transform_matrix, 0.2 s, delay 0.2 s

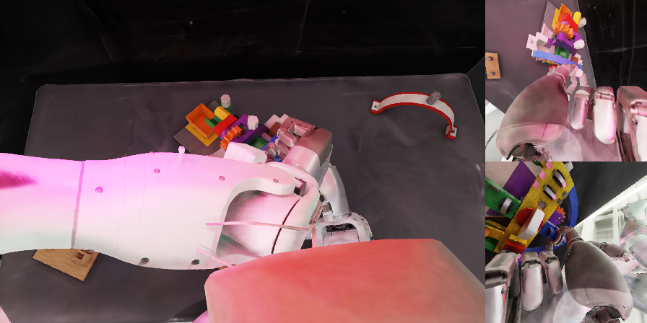R 420 -2 178, 49 87 -1, -86 48 -16, 32, tips -48 -74 199, -46 -115 199, -25 -78 97, -5 -81 91, 14 -87 81. L 416 5 271, 73 30 -61, 43 -90 8, 13, tips -43 83 193, -43 106 193, -27 76 99, -5 79 94, 13 84 84. Camera 175 75 803, 37 -1 -93, -3 -100 0
right matrix: 0.133 -0.863 0.487 0.420 -0.083 0.480 0.873 -0.002 -0.988 -0.156 -0.008 0.178; gripper: 0.032; thumb: -0.048 -0.074 0.199; index: -0.046 -0.115 0.199; middle: -0.025 -0.078 0.097; ring: -0.005 -0.081 0.091; little: 0.014 -0.087 0.081
left matrix: 0.525 0.431 0.734 0.416 0.318 -0.899 0.300 0.005 0.789 0.076 -0.609 0.271; gripper: 0.013; thumb: -0.043 0.083 0.193; index: -0.043 0.106 0.193; middle: -0.027 0.076 0.099; ring: -0.005 0.079 0.094; little: 0.013 0.084 0.084

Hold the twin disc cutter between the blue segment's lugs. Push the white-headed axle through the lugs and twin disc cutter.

right matrix: 0.133 -0.863 0.487 0.420 -0.084 0.479 0.874 -0.002 -0.988 -0.157 -0.009 0.178; gripper: 0.019; index: -0.046 -0.116 0.199; middle: -0.025 -0.078 0.096
left matrix: 0.525 0.432 0.733 0.416 0.320 -0.899 0.300 0.005 0.788 0.077 -0.610 0.265; gripper: 0.000; index: -0.043 0.106 0.194; middle: -0.026 0.076 0.099
